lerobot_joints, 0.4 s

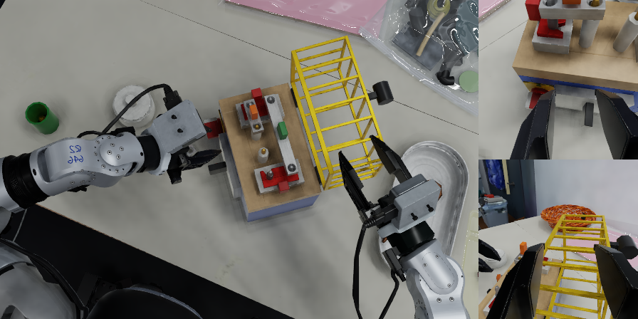R joints -40 -91 40 -16 90 -14 28, 333 -121 253, 65 76 1, 76 -65 1, 40. L joints -51 67 -30 -27 -84 50 13, 310 75 127, 56 -57 -60, -70 -72 3, 32. Camera 101 -53 940, 24 9 -97, 37 -93 0
{"right_j1.pos": -39.6, "right_j2.pos": -90.8, "right_j3.pos": 40.0, "right_j4.pos": -15.9, "right_j5.pos": 90.3, "right_j6.pos": -14.2, "right_j7.pos": 28.2, "right_grip.pos": 49, "left_j1.pos": -50.8, "left_j2.pos": 66.8, "left_j3.pos": -30.1, "left_j4.pos": -26.6, "left_j5.pos": -83.7, "left_j6.pos": 50.0, "left_j7.pos": 13.3, "left_grip.pos": 39}

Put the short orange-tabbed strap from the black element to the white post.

{"right_j1.pos": -55.6, "right_j2.pos": -86.7, "right_j3.pos": 40.0, "right_j4.pos": -0.2, "right_j5.pos": 97.9, "right_j6.pos": 12.6, "right_j7.pos": 37.6, "right_grip.pos": 50, "left_j1.pos": -24.0, "left_j2.pos": 68.8, "left_j3.pos": -28.2, "left_j4.pos": -27.0, "left_j5.pos": -63.9, "left_j6.pos": 23.9, "left_j7.pos": 8.5, "left_grip.pos": 40}
